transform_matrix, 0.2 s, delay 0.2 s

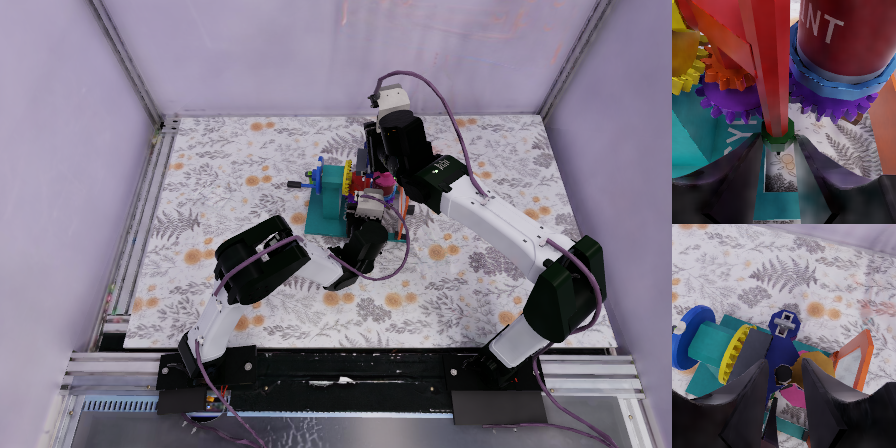R 403 -59 278, 88 23 -42, 27 -96 3, 27. L 376 -39 69, 98 -9 -18, -10 -100 -2, 23. Camera -194 15 965, 51 2 -86, 1 -100 -1
right matrix: 0.396 0.271 0.878 0.403 0.140 -0.962 0.234 -0.059 0.908 0.030 -0.418 0.278; gripper: 0.027
left matrix: 0.177 -0.096 0.980 0.376 -0.041 -0.995 -0.090 -0.039 0.983 -0.024 -0.180 0.069; gripper: 0.023

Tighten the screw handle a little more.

right matrix: 0.396 0.271 0.878 0.402 0.140 -0.962 0.234 -0.060 0.908 0.030 -0.418 0.277; gripper: 0.023
left matrix: 0.178 -0.095 0.979 0.376 -0.043 -0.995 -0.088 -0.039 0.983 -0.026 -0.181 0.069; gripper: 0.000
